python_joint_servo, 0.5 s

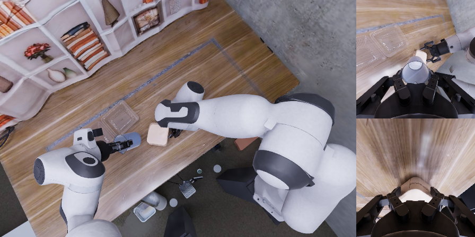R joints 16 26 4 -127 61 150 9, 503 -17 37, 0 49 -87, -100 -1 0, 85. L joints 15 5 -13 -131 -41 127 12, 517 165 203, 2 -54 -84, -46 -75 48, 67. Camera 293 56 1042, 21 -15 -97, -59 -81 0
right.servo_j([0.282, 0.460, 0.065, -2.223, 1.060, 2.611, 0.160])
right.gripper.move(0.085)
left.servo_j([0.255, 0.084, -0.222, -2.280, -0.722, 2.219, 0.206])
left.gripper.move(0.067)

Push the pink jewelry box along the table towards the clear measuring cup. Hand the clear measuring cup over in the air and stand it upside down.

right.servo_j([0.365, 0.551, 0.109, -2.110, 1.066, 2.667, 0.266])
left.servo_j([0.384, 0.232, -0.162, -2.175, -0.920, 1.934, 0.473])
left.gripper.move(0.027)
